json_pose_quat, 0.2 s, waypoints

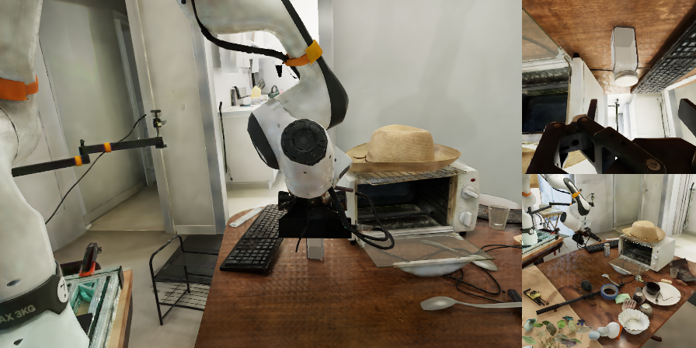R 530 214 172, 32 69 -65, -90 43 1, 88. Camera 241 -475 489, 23 93 -28, 96 -26 -8
{"arm": {"position": [0.530, 0.214, 0.172], "rotation": [0.351, -0.483, 0.768, 0.229], "gripper": 0.088}}

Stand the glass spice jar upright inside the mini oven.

{"arm": {"position": [0.528, 0.213, 0.170], "rotation": [0.356, -0.492, 0.760, 0.231]}}
